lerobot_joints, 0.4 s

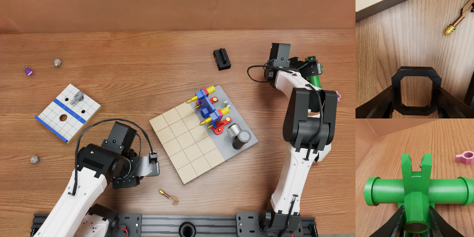R joints -7 136 93 -8 55 66, 519 -443 62, 27 -85 -45, -94 -14 -30, 26. L joints -19 61 43 -66 9 62, 148 166 110, 4 -18 -98, -99 -13 -1, 45. Camera 25 33 888, 36 0 -93, 0 -100 0
{"right_j1.pos": -6.5, "right_j2.pos": 136.1, "right_j3.pos": 92.7, "right_j4.pos": -8.4, "right_j5.pos": 54.9, "right_j6.pos": 65.9, "right_grip.pos": 28, "left_j1.pos": -19.3, "left_j2.pos": 61.4, "left_j3.pos": 43.4, "left_j4.pos": -66.3, "left_j5.pos": 9.0, "left_j6.pos": 61.6, "left_grip.pos": 48}

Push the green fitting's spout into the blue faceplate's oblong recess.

{"right_j1.pos": -5.9, "right_j2.pos": 122.4, "right_j3.pos": 95.3, "right_j4.pos": -29.3, "right_j5.pos": 41.5, "right_j6.pos": 76.0, "right_grip.pos": 0, "left_j1.pos": -15.3, "left_j2.pos": 63.0, "left_j3.pos": 61.8, "left_j4.pos": -75.6, "left_j5.pos": 18.9, "left_j6.pos": 66.9, "left_grip.pos": 0}
